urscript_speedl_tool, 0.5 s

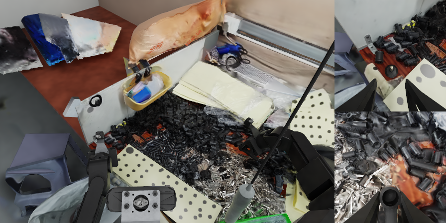R 347 786 573, -44 83 33, 73 12 67, 29. L -220 781 531, -12 61 78, 99 -1 16, 42. Camera 855, 2 71 70, 100 -3 0

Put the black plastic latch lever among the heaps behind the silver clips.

speedl(in_tool([0.027, 0.034, 0.076, -0.13, -0.03, -0.58]), a=5) # right
rq_move(255) # right
speedl(in_tool([0.000, 0.000, 0.000, 0.00, 0.00, 0.00]), a=5) # left
rq_move(143) # left
